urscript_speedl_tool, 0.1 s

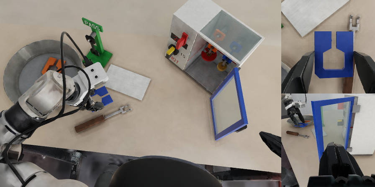R 272 522 96, -74 10 66, 67 1 74, 0. L -119 616 217, 38 91 18, 49 -3 -87, 53. Camera 681, 0 94 35, 100 0 0

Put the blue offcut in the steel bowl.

speedl(in_tool([0.000, 0.000, 0.000, 0.00, 0.00, 0.00]), a=5) # right
rq_move(255) # right
speedl(in_tool([-0.115, -0.215, -0.077, 0.43, 0.02, -0.85]), a=5) # left
rq_move(216) # left
